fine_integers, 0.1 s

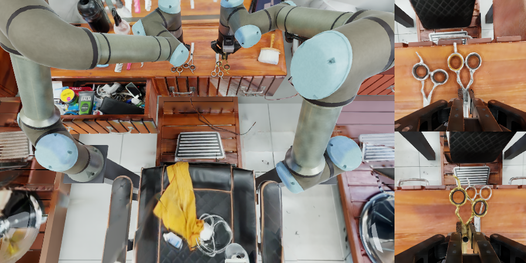R 492 -116 60, 0 0 -100, 0 100 0, 14. L 512 105 17, 0 0 -100, 5 100 0, 11. Camera -174 -4 950, 32 1 -95, 1 -100 -1
49151,-11585,5964,54,31402,-76,1397,51228,10513,1703,-827,-31383,10,1066

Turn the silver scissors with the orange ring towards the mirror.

49164,-11571,5986,51,31403,-78,15,51135,10533,1394,-787,-31333,-33,0
